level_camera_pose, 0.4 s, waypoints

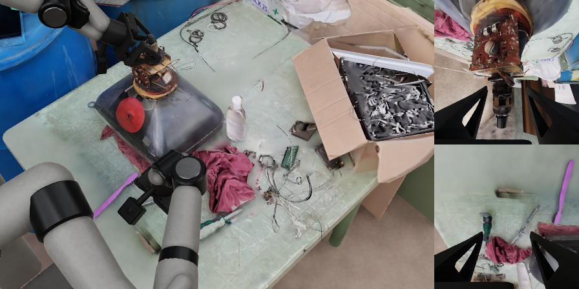R -107 978 525, -1 100 0, -70 -1 71, 89. L -151 820 863, 73 64 24, -31 0 95, 71. Camera 1086, 0 82 58, 100 0 0
R473744381499600500430499571089 L462705466573564524469500595071

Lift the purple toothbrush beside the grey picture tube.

L454696462574564522470501596072
